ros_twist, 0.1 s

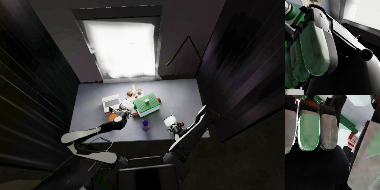R 266 -233 32, -8 42 -90, -98 -20 0, 33, tips 47 100 70, 48 43 73, 23 73 8, 36 71 -7, 49 71 -22. L 353 123 212, -1 -8 -100, 93 -38 2, 48, tips 26 -110 77, 27 -35 81, 18 -73 13, 35 -70 1, 50 -70 -13. Camera -133 8 1280, 51 -2 -86, -9 -100 -2

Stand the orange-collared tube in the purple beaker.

right_twist: {linear: {x: 0.006, y: 0.020, z: 0.047}, angular: {x: 0.08, y: 0.00, z: 0.00}}
right_gripper: {position: 0.000}
right_thumb: {thumb_x: 0.000, thumb_y: 0.000, thumb_z: 0.000}
right_index: {index_x: 0.000, index_y: 0.000, index_z: 0.000}
right_middle: {middle_x: 0.000, middle_y: 0.000, middle_z: 0.000}
right_ring: {ring_x: 0.000, ring_y: 0.000, ring_z: 0.000}
right_little: {little_x: 0.000, little_y: 0.000, little_z: 0.000}
left_twist: {linear: {x: 0.000, y: 0.000, z: 0.000}, angular: {x: 0.00, y: 0.00, z: 0.00}}
left_gripper: {position: 0.053}
left_thumb: {thumb_x: 0.000, thumb_y: 0.000, thumb_z: 0.000}
left_index: {index_x: 0.000, index_y: 0.000, index_z: 0.000}
left_middle: {middle_x: 0.000, middle_y: 0.000, middle_z: 0.000}
left_ring: {ring_x: 0.000, ring_y: 0.000, ring_z: 0.000}
left_little: {little_x: 0.000, little_y: 0.000, little_z: 0.000}
